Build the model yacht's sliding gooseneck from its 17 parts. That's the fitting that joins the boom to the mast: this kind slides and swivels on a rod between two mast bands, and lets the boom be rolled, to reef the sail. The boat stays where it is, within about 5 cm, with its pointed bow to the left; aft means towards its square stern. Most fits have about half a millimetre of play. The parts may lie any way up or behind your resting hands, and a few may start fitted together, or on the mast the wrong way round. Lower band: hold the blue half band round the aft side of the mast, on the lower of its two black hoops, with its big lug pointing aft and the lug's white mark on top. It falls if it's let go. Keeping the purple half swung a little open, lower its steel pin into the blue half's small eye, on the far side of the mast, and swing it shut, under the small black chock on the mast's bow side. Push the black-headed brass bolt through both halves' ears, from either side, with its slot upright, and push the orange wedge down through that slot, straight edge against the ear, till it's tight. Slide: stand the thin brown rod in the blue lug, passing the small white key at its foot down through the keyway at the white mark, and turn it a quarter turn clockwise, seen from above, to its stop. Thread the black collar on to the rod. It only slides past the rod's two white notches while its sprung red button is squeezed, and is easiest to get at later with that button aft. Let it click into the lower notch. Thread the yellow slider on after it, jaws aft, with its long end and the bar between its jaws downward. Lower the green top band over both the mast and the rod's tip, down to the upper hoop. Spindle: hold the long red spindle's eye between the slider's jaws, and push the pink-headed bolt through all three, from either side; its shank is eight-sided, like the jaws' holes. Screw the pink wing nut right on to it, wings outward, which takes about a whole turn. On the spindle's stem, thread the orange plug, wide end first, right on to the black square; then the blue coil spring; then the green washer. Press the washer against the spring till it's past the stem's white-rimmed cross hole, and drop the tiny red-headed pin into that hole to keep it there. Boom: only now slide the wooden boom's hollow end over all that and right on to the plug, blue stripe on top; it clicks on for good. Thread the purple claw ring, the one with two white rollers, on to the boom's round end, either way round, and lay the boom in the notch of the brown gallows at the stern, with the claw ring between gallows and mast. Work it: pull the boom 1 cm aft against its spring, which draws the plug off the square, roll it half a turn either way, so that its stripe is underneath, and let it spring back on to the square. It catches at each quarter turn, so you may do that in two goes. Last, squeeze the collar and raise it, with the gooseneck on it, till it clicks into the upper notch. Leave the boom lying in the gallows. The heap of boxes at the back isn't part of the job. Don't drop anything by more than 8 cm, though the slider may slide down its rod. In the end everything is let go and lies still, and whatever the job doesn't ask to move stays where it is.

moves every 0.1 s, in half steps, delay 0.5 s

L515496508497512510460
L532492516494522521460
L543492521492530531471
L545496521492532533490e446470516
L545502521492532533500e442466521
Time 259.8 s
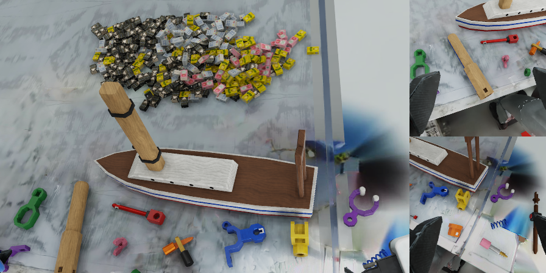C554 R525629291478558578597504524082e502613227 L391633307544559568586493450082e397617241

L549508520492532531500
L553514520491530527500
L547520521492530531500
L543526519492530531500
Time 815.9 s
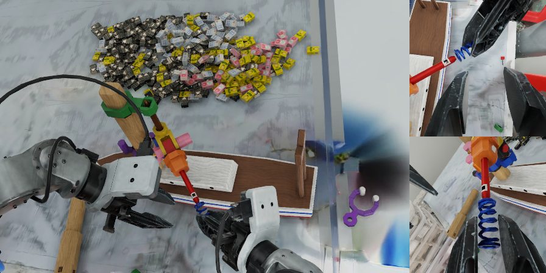C554 R468644316430521568560568541017e521607253 L461633311563578492487501401029e393601297

R497500512
R499500510
R499500512
R501500512
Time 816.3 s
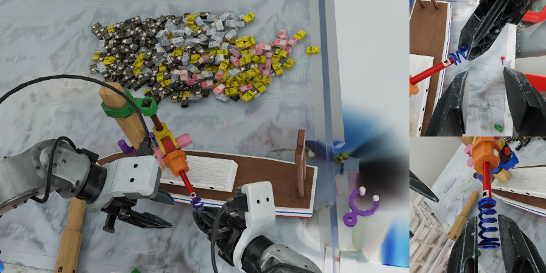C554 R467643318430521568560569541017e521608254 L461633311563578492487501401029e393601297

R499500512
R501500512
R499500512
R500500514
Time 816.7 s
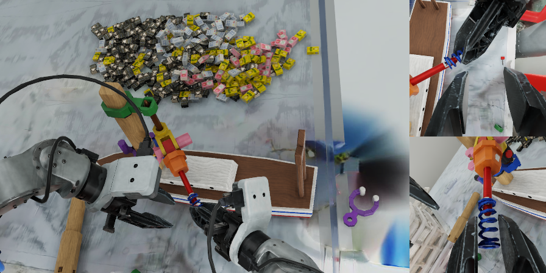C554 R466643319430521568560569541017e521608255 L461633311563578492487501401029e393601297

R500498514
R501500512
R501500512
R500498514
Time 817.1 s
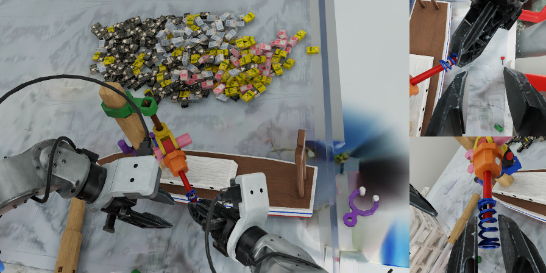C554 R465642321429521568560569541017e520608257 L461633311563578492487501401029e393601297

R500496516
R502498514
R502498514
R502498514
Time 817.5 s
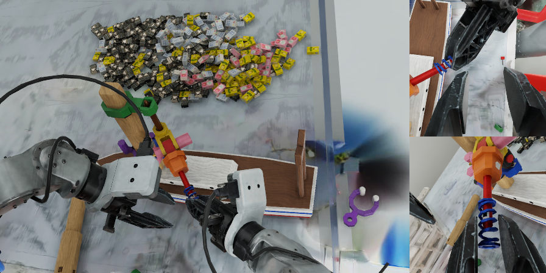C554 R464642322429521568560569541017e520609258 L461633311563578492487501401029e393601297

R500496516
R500496514
R500498514
R500498516
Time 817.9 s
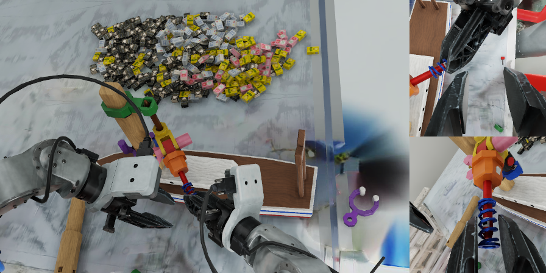C554 R464642324429521567560569541017e519609259 L461633311563578492487501401029e393601297

R500496516
R500500500
R500500500
hold
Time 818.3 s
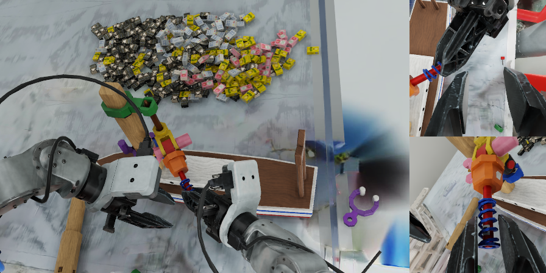C554 R463642326429522567560569541017e519609261 L461633311563578492487501401029e393601297

hold
hold
R500498504
R499498506
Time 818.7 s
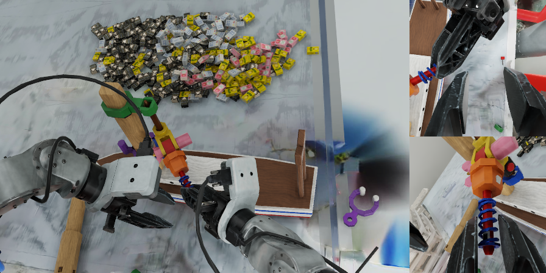C554 R462642327430522568560569540017e518610261 L461633311563578492487501401029e393601297

R499498510
R497498512
R497498512
R497498512
R497496512
R497498512
R499498508
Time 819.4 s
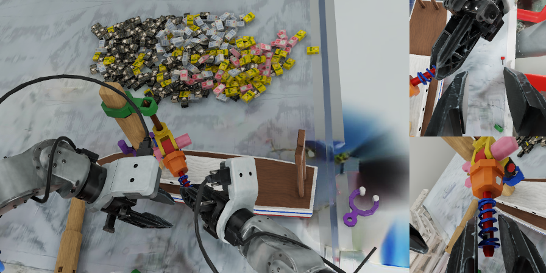C554 R462642327430521568560569540017e518610262 L461633311563578492487501401029e393601297

R501498506
hold
hold
hold
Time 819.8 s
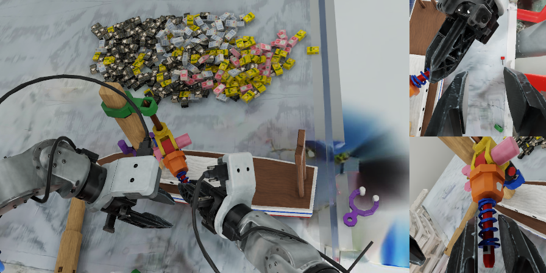C554 R461641329430521568560569541017e517610263 L461633311563578492487501401029e393601297

hold
hold
hold
R507500505502490500490
R513500507502482500490
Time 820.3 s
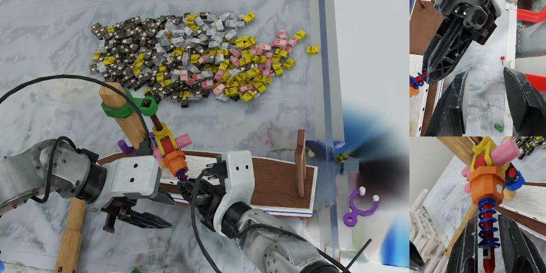C554 R461641330430521568560569540017e517610264 L461633311563578492487501401029e393601297

R517500506500480500490
R510502503498488502490
R508502503498490502490
R509500505500488502490
R511502505500486500490
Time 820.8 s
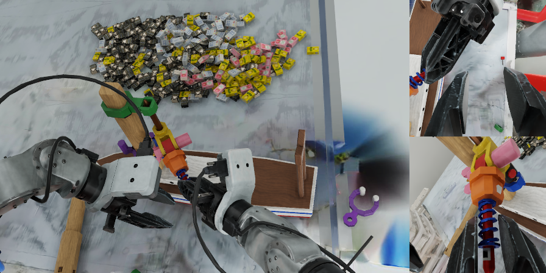C554 R462641330428521566559568543017e517609265 L461633311563578492487501401029e393601297

R511502505500486500490
R510502503500488500490
R506502501498492500490
R504502500
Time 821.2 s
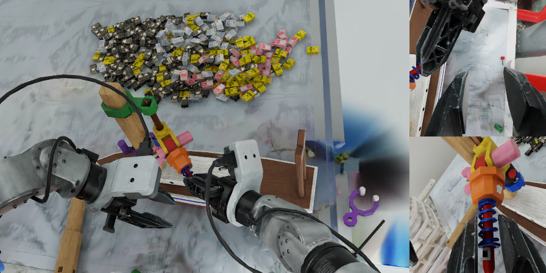C554 R463641331422521559555569548017e518608268 L461633311563578492487501401029e393601297

hold
hold
R502500500500500500519
R502500500500500500519
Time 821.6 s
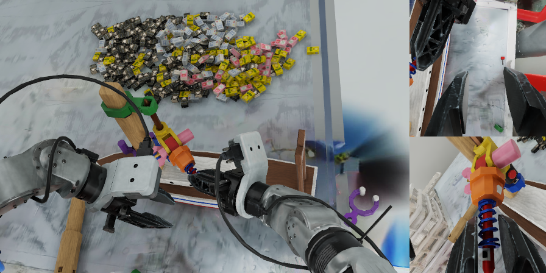C554 R465641332418521553551569552017e518606271 L461633311563578492487501401029e393601297

R500500502500500500516
hold
hold
hold
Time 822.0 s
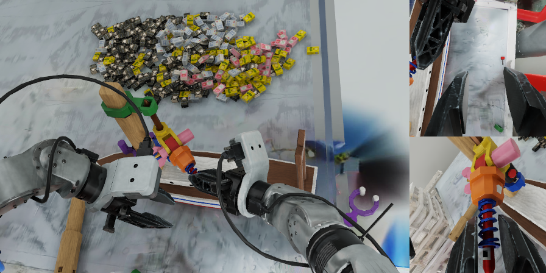C554 R465641332417521552550569552017e518606271 L461633311563578492487501401029e393601297

hold
hold
hold
hold
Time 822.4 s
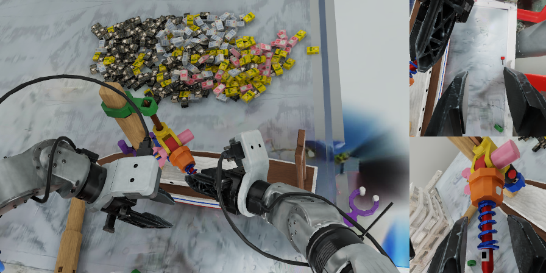C554 R465641332417521552550569552034e518606271 L461633311563578492487501401029e393601297

hold
R521494487 L492508499500504502517
R541488475 L486516498500506504517
R548474460503492494500 L477526495500510504510
R537460455507486487500 L473532495500512504500
R528452450511478477500 L467536496501514506500
R520452445513472472500 L467540496501516506500
R514460448514470468500 L463544494501518506500
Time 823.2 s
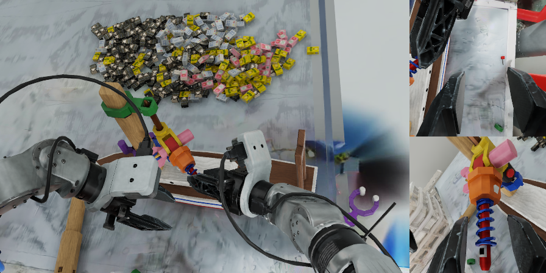C554 R467641331418522552551569552034e519605270 L461634311562578492486501401040e393600297

R510470450512470468500 L461546495503518506500
R507480455514468468500 L459546495503520506500
R509488457514468466500 L459546493503520506500
R507502457514468464500 L459546493501520506500
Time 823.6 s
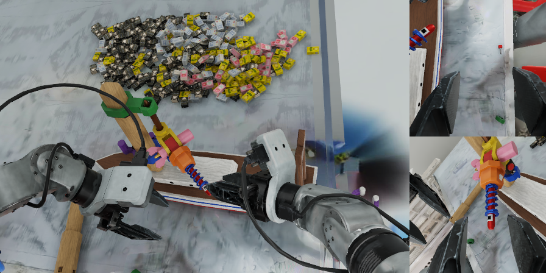C554 R475635324416528546553562559034e527597265 L456639310559579488479501402045e389599295

R505514459514470464500 L459546493501518506500
R503530461514470464500 L457546493501518506500
R504540465514470464500 L455548493501518508500
R504556465514470464500 L455548491501518508500
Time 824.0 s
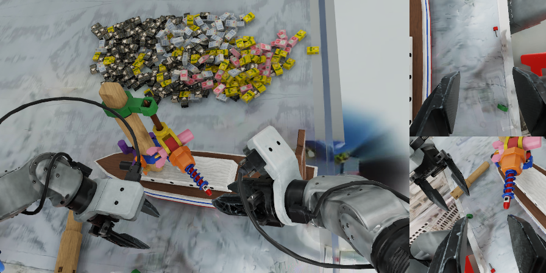C554 R478630315415541533551546572034e532587263 L450646310556581483470501405045e386599292

R504566467516470464500 L455548491501518508500
R502576468514472464500 L458544489501518506500
R503582471514472466500 L461542491500518504500
R501566478511480473500 L469532490498514504500
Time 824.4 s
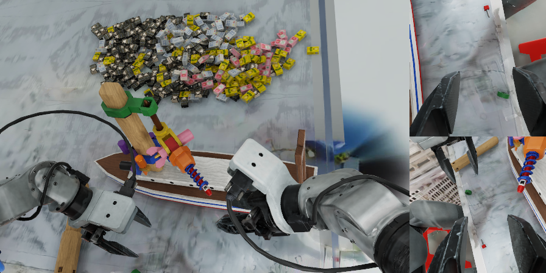C554 R478632308420556522544531584034e533583262 L443653309551583478460501408045e385599290

R506570481509482475500 L471530489498512504500
R508576483509484475500 L471530489498512504500
R504580481509482475500 L471532491498512504500
R509556487508488481500 L477524491498508504500
